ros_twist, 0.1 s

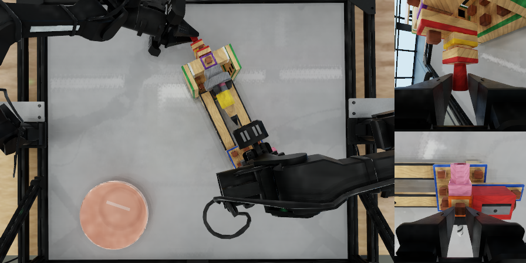R -73 -139 142, -1 0 -100, -91 -42 1, 13. L 241 6 80, -14 -89 -44, -20 46 -87, 18. Camera -5 -6 716, 1 1 -100, -1 -100 -1

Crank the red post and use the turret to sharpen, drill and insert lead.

right_twist: {linear: {x: -0.007, y: 0.006, z: -0.006}, angular: {x: 0.02, y: -0.03, z: 0.02}}
right_gripper: {position: 0.000}
left_twist: {linear: {x: 0.000, y: 0.000, z: 0.000}, angular: {x: 0.00, y: 0.00, z: 0.00}}
left_gripper: {position: 0.000}
